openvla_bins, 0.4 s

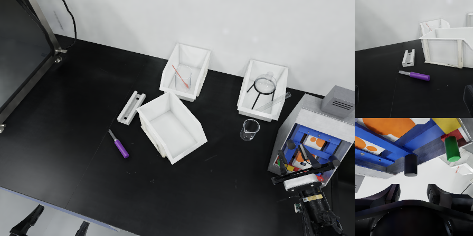R 335 99 693, -18 -87 45, -83 38 40, 41. L -284 247 580, 32 -76 56, 92 38 -1, 98. Camera 790, 1 -54 -84

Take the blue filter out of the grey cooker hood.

126 119 133 127 128 130 102 128 128 128 128 128 128 255
